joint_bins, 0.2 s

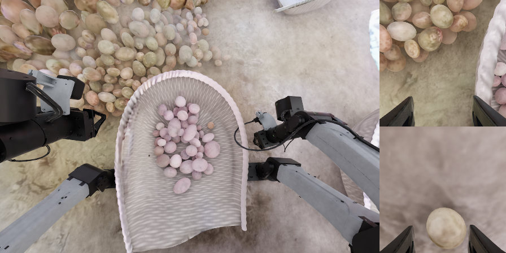R joints -6 64 26 -54 1 -20, 126 -324 16, -4 0 -100, 26 -97 -1, 48. L joints -24 48 60 -72 -8 -12, 183 255 227, 51 -8 -85, -16 -99 -1, 50. Camera 53 1 573, 25 -4 -97, -4 -100 3

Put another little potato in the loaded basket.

129 128 127 130 129 129 99 128 128 128 128 128 128 131
